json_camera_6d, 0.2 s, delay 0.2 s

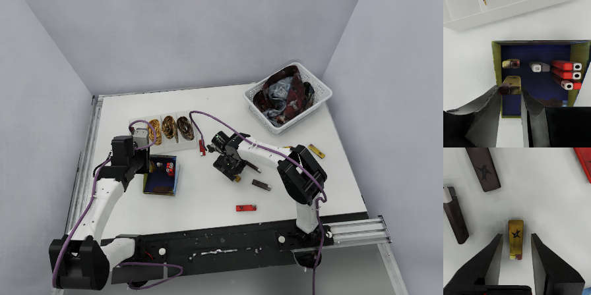R 54 112 1028, -11 39 91, -62 69 -37, 40. L -290 59 956, 7 -23 97, 100 6 -5, 23. Camera 987, -2 -48 -87
{"right": {"position": [0.054, 0.112, 1.028], "rotation": [0.773, 0.611, -0.169, -0.624, 0.686, -0.374], "gripper": 0.040}, "left": {"position": [-0.290, 0.059, 0.956], "rotation": [0.042, -0.971, -0.236, 0.997, 0.056, -0.054], "gripper": 0.023}}

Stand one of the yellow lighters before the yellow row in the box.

{"right": {"position": [0.051, 0.120, 1.046], "rotation": [0.771, 0.619, -0.153, -0.624, 0.685, -0.376], "gripper": 0.042}, "left": {"position": [-0.289, 0.068, 0.995], "rotation": [0.045, -0.963, -0.265, 0.997, 0.059, -0.047], "gripper": 0.011}}
